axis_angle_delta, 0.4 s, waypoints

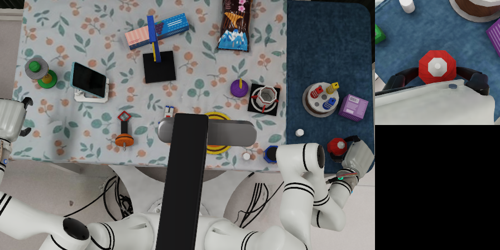R 306 -484 23, 35 36 -87, 72 -69 0, 51, tips -3 67 131, -2 138 138, -12 91 82, -30 90 78, -49 95 76. L 324 443 185, 23 -29 -93, 96 -6 26, 62, tips 16 56 135, 17 136 142, 22 87 83, 39 88 76, 57 95 71. Camera 70 -19 1449, 20 1 -98, 5 -100 0

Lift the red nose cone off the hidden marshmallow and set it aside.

right rotation: 0.49 -0.34 -0.80 0.4; gripper: 8.2; thumb: 0.0 0.0 0.0; index: 0.0 0.0 0.0
left position: 0.1 -0.1 -0.1; rotation: 0.27 0.75 0.60 0.1; gripper: 6.8; thumb: 0.0 0.1 0.0; index: 0.0 -0.1 0.0; middle: 0.0 0.0 0.0
